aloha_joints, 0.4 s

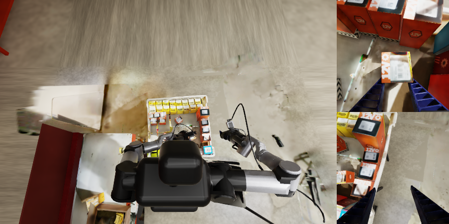R joints 19 -99 21 -121 -38 14 -46, 304 -393 249, 55 18 -82, 31 -95 0, 69. L joints -38 11 -72 -72 25 33 83, 274 -153 77, 23 -60 -77, -94 -35 0, 45. Camera 71 9 1450, 30 1 -95, 0 -100 -1
[-0.661, 0.194, -1.262, -1.253, 0.428, 0.575, 1.446, 0.43, 0.331, -1.728, 0.360, -2.103, -0.662, 0.243, -0.804, 0.67]

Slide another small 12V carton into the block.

[-0.452, 0.188, -1.091, -1.370, 0.076, 0.704, 1.189, 0.32, 0.331, -1.728, 0.360, -2.103, -0.662, 0.243, -0.804, 0.68]
